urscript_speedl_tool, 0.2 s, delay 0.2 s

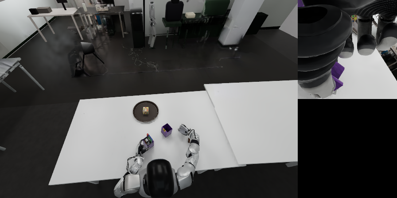R 291 1038 494, 25 78 58, 90 4 -44, 25, tips -6 -82 130, -8 -120 131, 4 -79 86, 19 -84 84, 33 -87 74. L -42 1002 343, 75 39 53, -58 1 82, 69, tips -18 59 138, -20 143 132, -1 79 85, 14 83 83, 28 83 77. Camera 1062, -1 77 64, 100 2 0

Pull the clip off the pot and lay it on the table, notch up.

speedl(in_tool([-0.008, -0.003, 0.002, -0.04, 0.03, 0.02]), a=5) # right
rq_move(255) # right
set_thumb([0.000, 0.000, 0.000]) # right
set_index([0.000, 0.000, 0.000]) # right
set_middle([0.000, 0.000, 0.000]) # right
set_ring([0.000, 0.000, 0.000]) # right
set_little([0.000, 0.000, 0.000]) # right
speedl(in_tool([-0.001, 0.001, 0.002, 0.00, 0.00, 0.00]), a=5) # left
rq_move(174) # left
set_thumb([0.000, 0.000, 0.000]) # left
set_index([0.000, 0.000, 0.000]) # left
set_middle([0.000, 0.000, 0.000]) # left
set_ring([0.000, 0.000, 0.000]) # left
set_little([0.000, 0.000, 0.000]) # left
